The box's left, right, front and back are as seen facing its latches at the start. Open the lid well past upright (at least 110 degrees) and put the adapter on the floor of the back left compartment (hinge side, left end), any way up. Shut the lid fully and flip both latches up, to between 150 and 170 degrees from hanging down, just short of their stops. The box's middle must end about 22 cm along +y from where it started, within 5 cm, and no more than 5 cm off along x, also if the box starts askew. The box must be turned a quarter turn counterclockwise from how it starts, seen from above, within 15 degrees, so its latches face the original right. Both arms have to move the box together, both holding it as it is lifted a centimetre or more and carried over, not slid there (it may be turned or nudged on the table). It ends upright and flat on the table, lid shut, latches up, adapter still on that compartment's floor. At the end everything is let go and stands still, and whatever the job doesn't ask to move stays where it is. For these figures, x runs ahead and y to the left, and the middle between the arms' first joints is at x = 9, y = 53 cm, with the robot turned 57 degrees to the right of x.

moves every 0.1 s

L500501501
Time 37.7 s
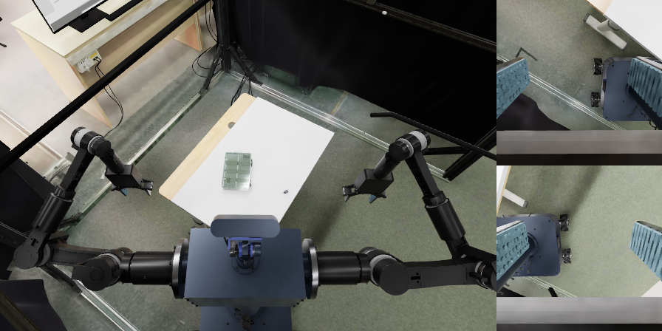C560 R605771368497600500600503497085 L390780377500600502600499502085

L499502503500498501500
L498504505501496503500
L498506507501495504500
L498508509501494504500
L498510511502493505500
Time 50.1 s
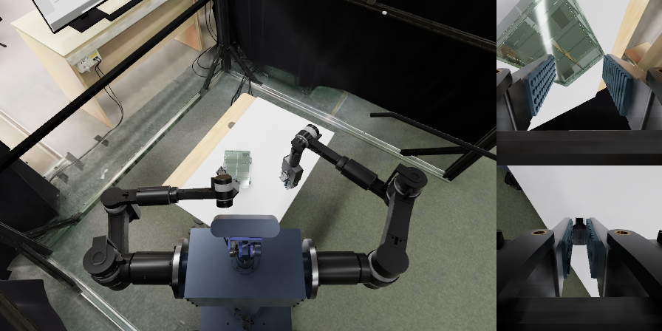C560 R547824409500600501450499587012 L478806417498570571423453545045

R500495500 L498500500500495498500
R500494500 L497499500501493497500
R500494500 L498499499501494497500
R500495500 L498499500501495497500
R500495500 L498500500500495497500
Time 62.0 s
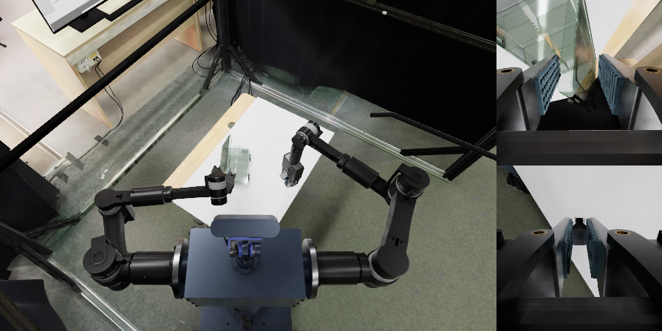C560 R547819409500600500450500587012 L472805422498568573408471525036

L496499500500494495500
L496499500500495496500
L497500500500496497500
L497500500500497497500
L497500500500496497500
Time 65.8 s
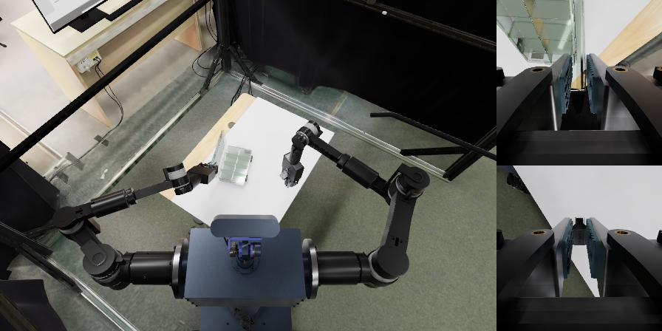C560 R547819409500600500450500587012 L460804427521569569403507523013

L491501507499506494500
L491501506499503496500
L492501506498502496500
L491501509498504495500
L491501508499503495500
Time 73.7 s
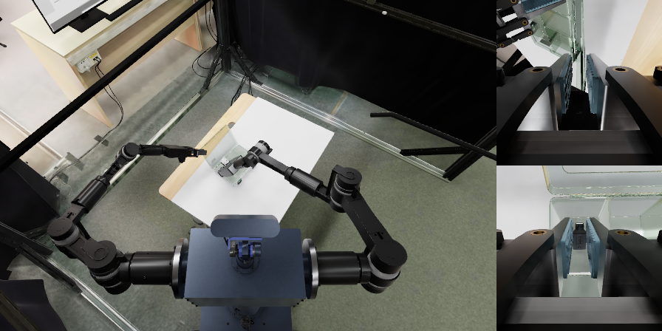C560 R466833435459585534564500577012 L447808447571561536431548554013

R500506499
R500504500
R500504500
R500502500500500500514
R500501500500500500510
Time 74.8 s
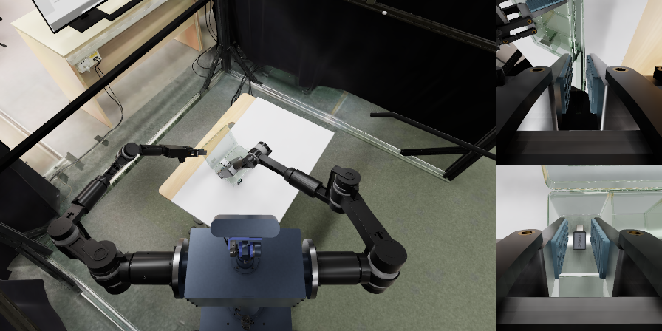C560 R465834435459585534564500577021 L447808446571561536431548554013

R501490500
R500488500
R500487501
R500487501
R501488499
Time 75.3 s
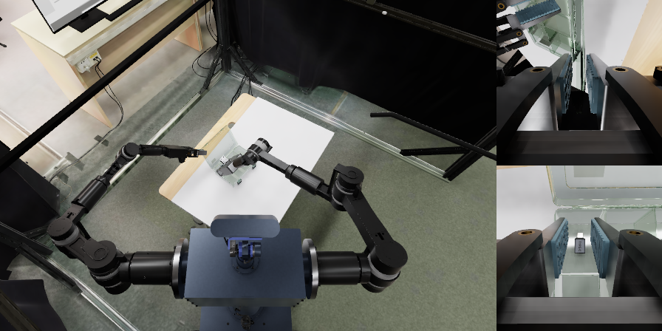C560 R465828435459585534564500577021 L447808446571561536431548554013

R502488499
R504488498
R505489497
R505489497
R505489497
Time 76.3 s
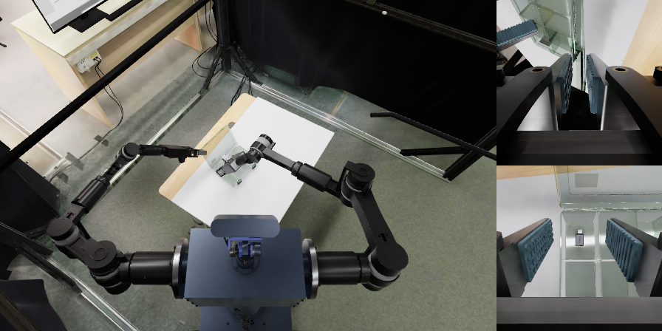C560 R468820432459584534564500577049 L447808446571561536431548554013

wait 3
R502501501
R508503504501500501500
R515506507502500502500
R523508508503500503500
R529508507504500505500
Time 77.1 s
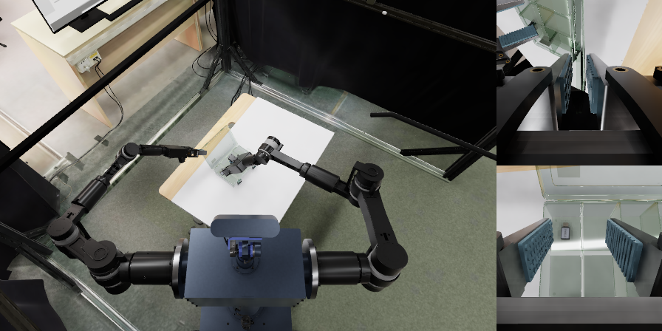C560 R475822435455581537563499577049 L447808446571561536431548554013

R534509504505500505500
R537508499505500505500
R537506493505500506500
R536503488505500506500
R533501483505499506500
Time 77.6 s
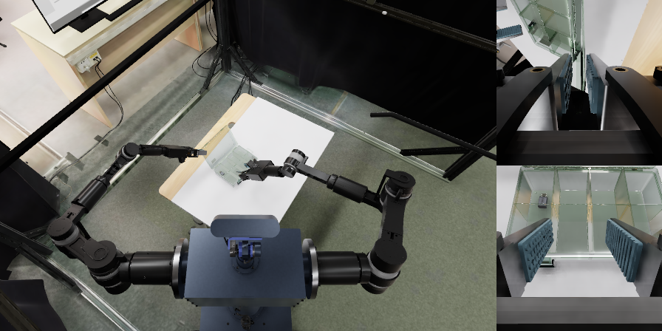C560 R493824431446572544563499578049 L447808446571561536431548554013

R529498479505499506500
R524496478504499505500
R519495480503499504500
R513496484502499503500
R508497490
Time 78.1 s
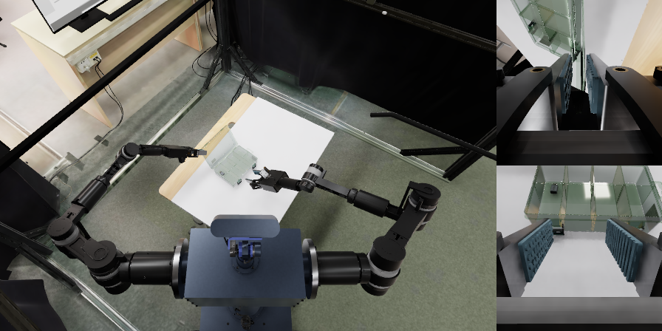C560 R503821421440564547561499579049 L447808446571561536431548554013

R503499496
hold
hold
hold
hold
L504497497503500504500
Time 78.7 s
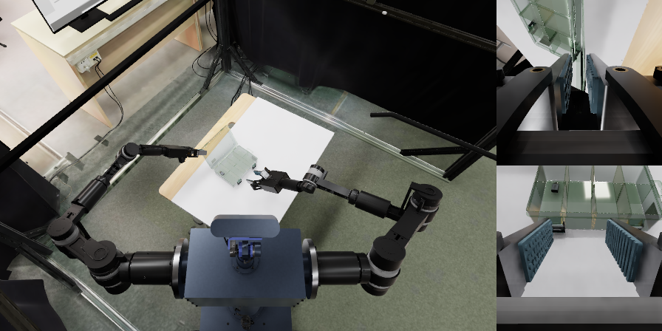C560 R503821420439564547561499579049 L447808446570561536431547554013

L507494494507500508500
L507493494507501509500
L507494495507500509500
L508495494509500510500
L507496494508501509500
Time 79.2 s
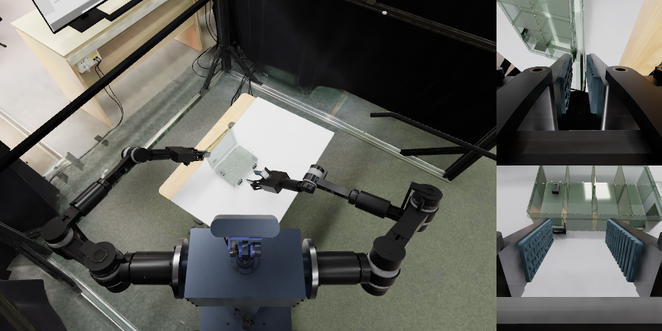C560 R503821420440564547561499579049 L452806443559567545424528559013

L507496494507501509500
L509496493508500510500
L508497494507501509500
L508498494507501508500
L510499493508501509500
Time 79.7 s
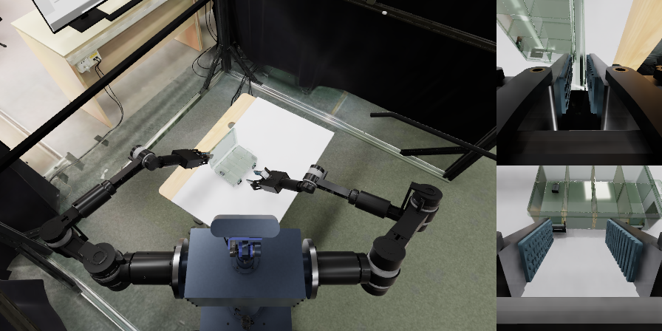C560 R503821420440564547561499579049 L455805439548569554421507561013

L510499492508501510500
L510499492508501510500
L510499492508501511500
L509500493507501509500
L509501493507501509533
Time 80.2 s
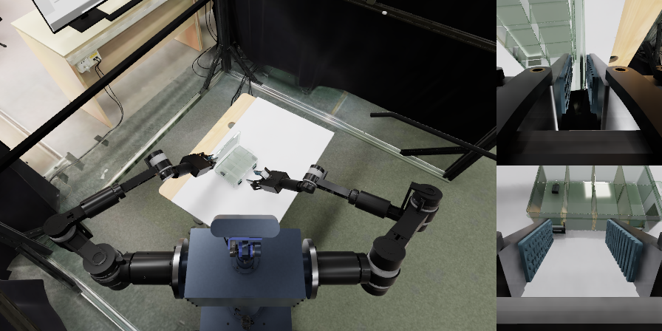C560 R503821420440564547561499579049 L460804436536569563422485561017

L509502493508500510533
L509502493507501509525
L506502497505507507507
L504502500504512507500
L503502500503513507500
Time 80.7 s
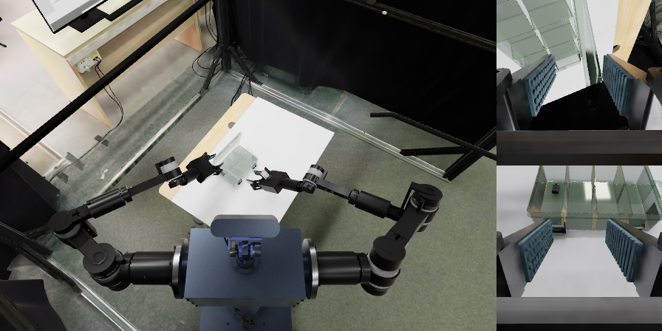C560 R503821420440564547561499579049 L465805433534567566434466567045

L505502499503514508500
L505502499503514507500
L506502499503514507500
L507502499503514507500
L508502498503514507500
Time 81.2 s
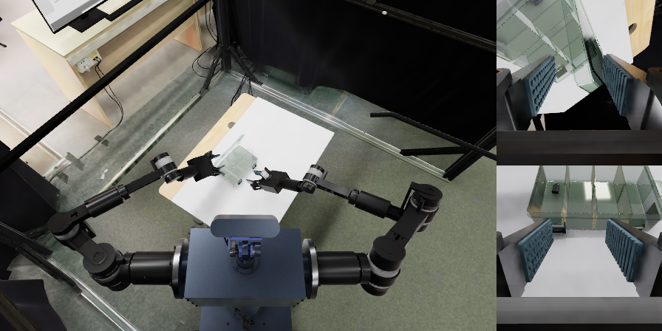C560 R503821420440564547561499579049 L468806433541568560462453580045

L507501498504514507500
L506501498504514507500
L507504496504510507500
L509506493504508506500
L508506493504508505500
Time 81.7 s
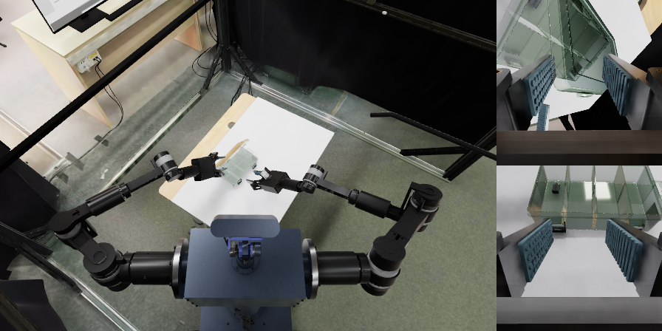C560 R503821420440564547561499579049 L471808431545569556486443581045

L507506494504507506500
L509507493506509508500
L507505495504506505500
L506505495503506504500
L507507494505508506500
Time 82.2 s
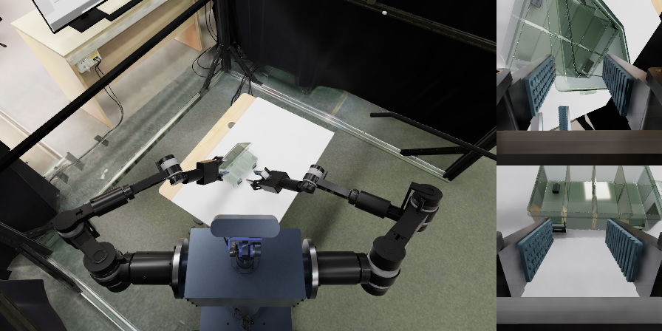C560 R503821420440564547561499579049 L475811428545570556504436577045

L505506495504505504500
L505506496503505504500
L506508496504506505500
L505507496504505505500
L504507497503505505500
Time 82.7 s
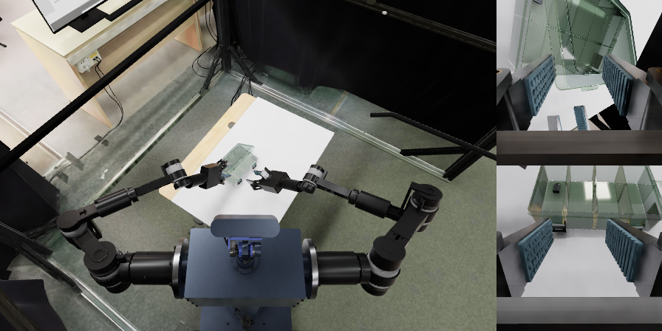C560 R503821420440564547561499579049 L478814426545569556517432571045

L503508497502505504500
L503507497502504504500
L502506498502504504500
L502505499500504504500
L502505499498503504500
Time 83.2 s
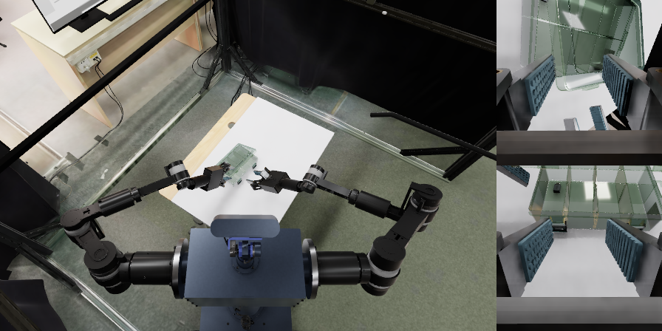C560 R503821420440564547561499579049 L480819424543572554528432568045

L503505499498502504500
L502504499499502504500
L502503499499502504500
L502503499498502503500
L502502500499502502500
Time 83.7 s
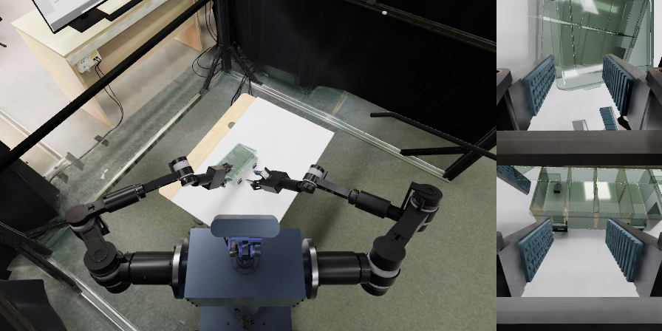C560 R503821420440564547561499579049 L481821424540576550535436569045

L501502500499501502500
L501503499499501502500
L501502499499501502500
L501502499499502502500
L501502500500502502500
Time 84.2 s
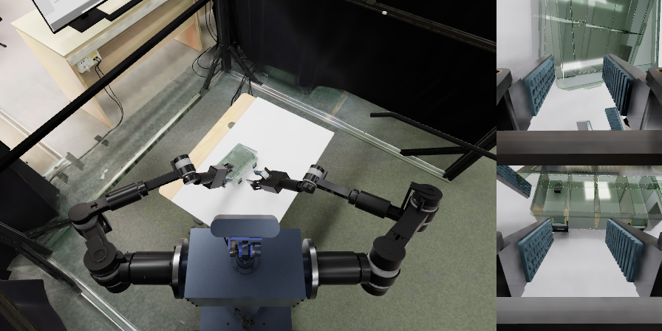C560 R503821420440564547561499579049 L481822423539579548539439569045

L501502500500501502500
L501502499499501502500
L501502499499501502500
L501502500499501502500
L500502500499501502500
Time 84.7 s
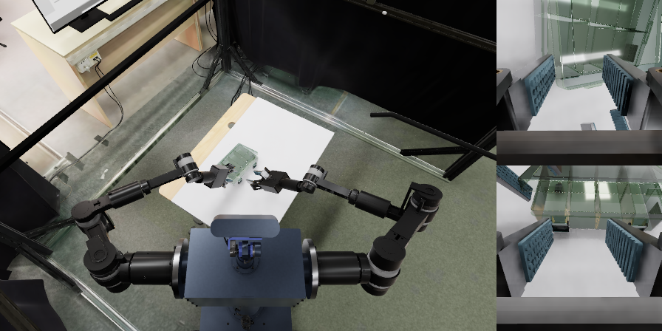C560 R503821420440564547561499579049 L481823423537581546542442569045

L501502500499501502500
L501503499499502502500
hold
L500500500500500501533
L500500500500500500533
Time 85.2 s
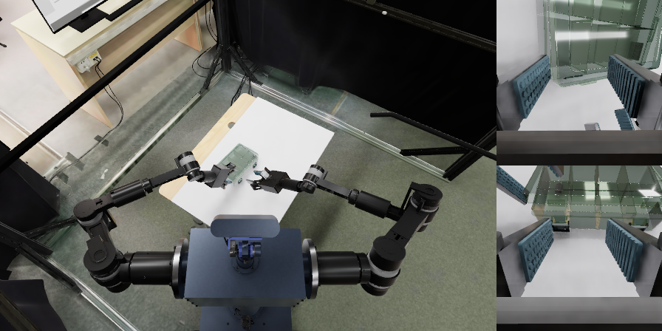C560 R503821420440564547561499579049 L482824423536582544545443569062

L500500500500500500523
L500500500500500500506
hold
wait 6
R498505500
R492516499500501500500
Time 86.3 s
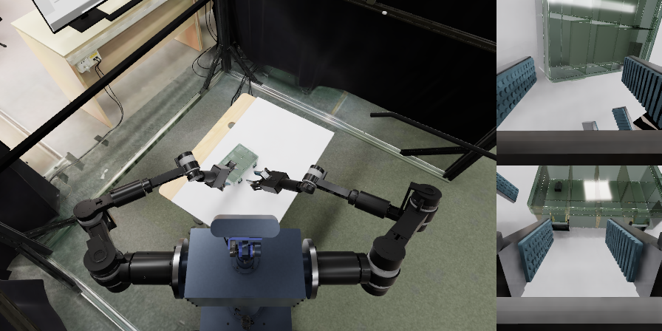C560 R503823420440564548562499579049 L482824423536582544545443569076

R485526497500502501500
R479530495501502501500
R479526493
R484516494501500500500
R493506497
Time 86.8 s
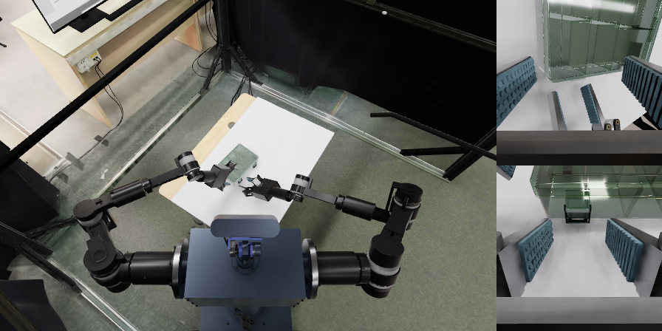C560 R495835418440563550564500577049 L482824423536582544545443569076

R498501499
hold
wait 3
R496501504503500504500 L497500502
R491503508506499508500 L495499504
R490505507507499508500 L495499505501500500500
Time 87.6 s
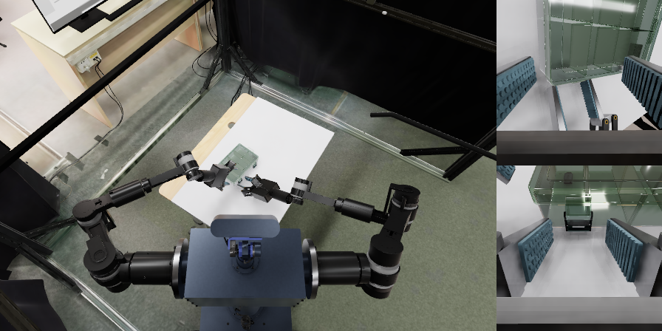C560 R492835421436555553564501577049 L481824423536582544545443569076

R494503504505500505500 L497500503
R497501501503499501474
R499500500500499500474
R500500500500500500484
hold
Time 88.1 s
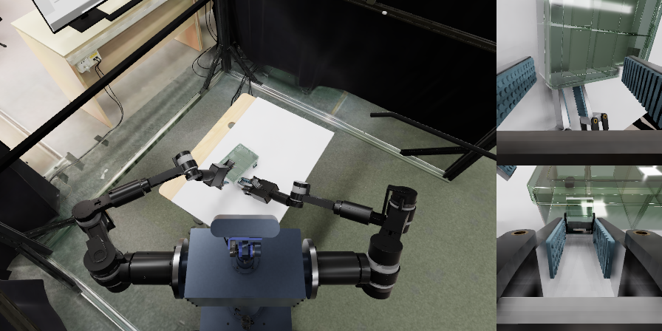C560 R491836422434552555564500577026 L480823424536582545545443569076

hold
hold
R501498500495500493500 L496499503
R501496500490500487500 L493498506501501499500
R499495499487502487500 L493498506
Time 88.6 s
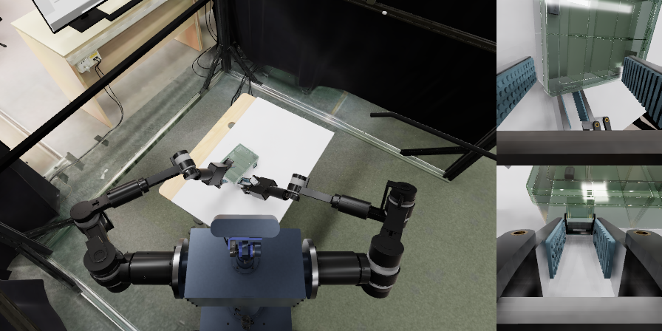C560 R491836421442565549563499577026 L478823426537581546545442568076

R499494499487502487500 L493499506
R499494499488501487500 L493499506
R499495499488501487500 L493498506501501499500
R498495499488501487500 L493498506
R498495499488500487500 L492499506
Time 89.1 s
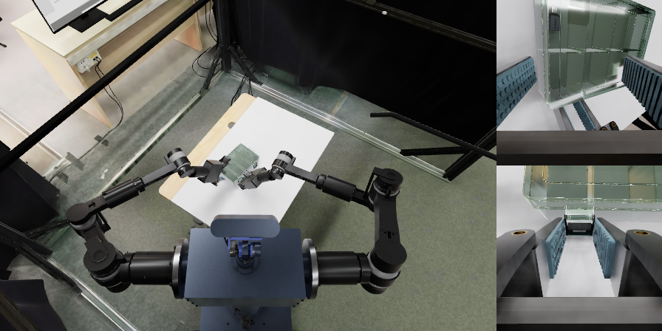C560 R492834421462587532564500577026 L475822429538580546545441566076

R498497499488500486500 L496499504
R498499498488501486500 L499500501
R497499498494501493525
R497499498499501499525
R500501500500500500518
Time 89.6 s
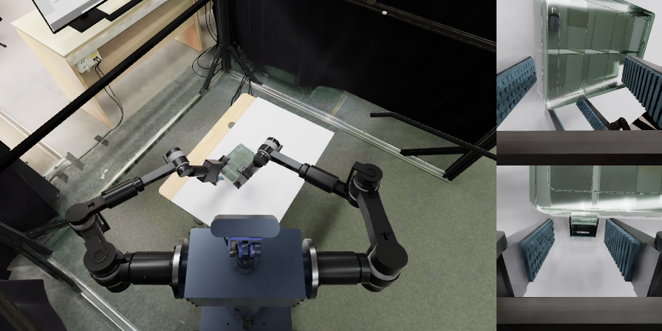C560 R491833420475595521564500577048 L474822429538580546545441567076

hold
hold
hold
hold
R501501500505500506500
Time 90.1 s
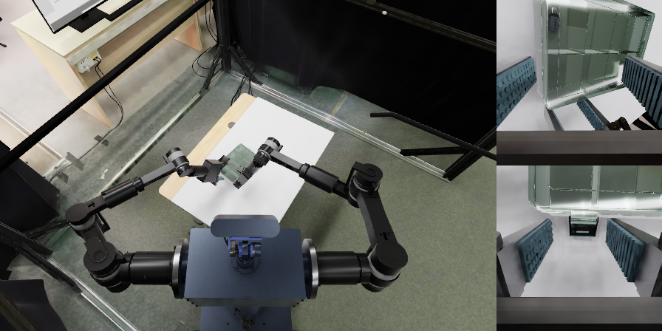C560 R491834420474594522564500577049 L474822429538580546545441567076

R502503498511500512500
R504504500512500513500
R504503502512501513500
R503503502512501514500
R502504501512499513500
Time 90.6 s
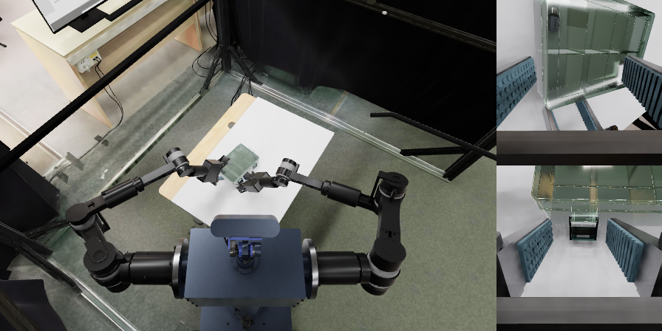C560 R490834420451577542565500576049 L474822429538580546545441567076

R503504501512500513500
R502503500512500514500
R501504500512499513500
R501505500512500512500
R501504499507499507474
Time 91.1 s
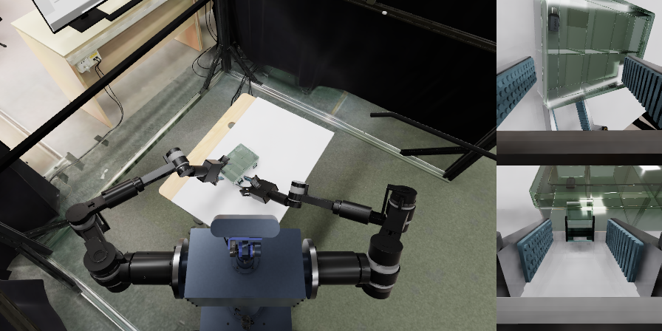C560 R490836420435552555565501576045 L474822429538580546545441567076

R501502499503498500474
R500500500500500500484
hold
hold
hold
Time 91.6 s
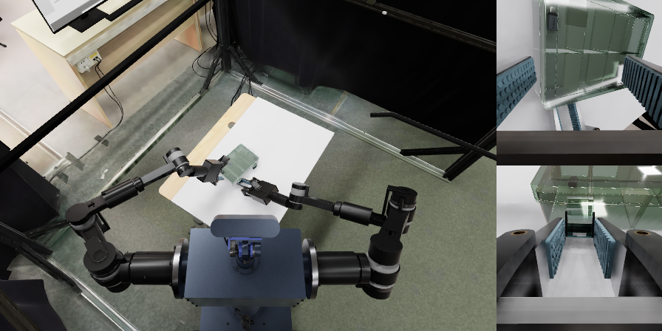C560 R490836420435552555564500576026 L474822429538580546545441567076

R500498500495500494500
R501497501489501487500
R500495501487502487500
R499494499488501487500
R499494499488501487500
